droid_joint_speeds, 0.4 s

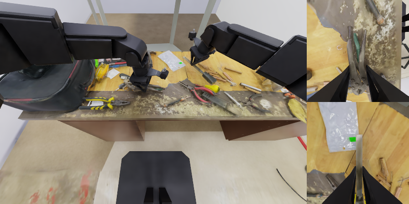R joints -66 34 73 -78 -71 -13 76, 669 -190 51, 20 12 -97, 46 -89 -1, 15. L joints 82 -26 -101 89 72 -40 -64, 518 58 41, -6 -12 -99, -96 27 2, 39. Torso joints 60. Base. Camera 220 25 418, 50 -1 -87, 0 -100 0

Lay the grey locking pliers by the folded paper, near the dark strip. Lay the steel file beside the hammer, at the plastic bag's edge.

[-0.15, -0.75, 0.14, 0.42, 0.03, -1.05, -0.02, 1.00, -0.02, -0.61, 0.11, 0.08, -0.17, -0.37, 0.07, 1.00, 0.000, 0.000, 0.000, 0.005]
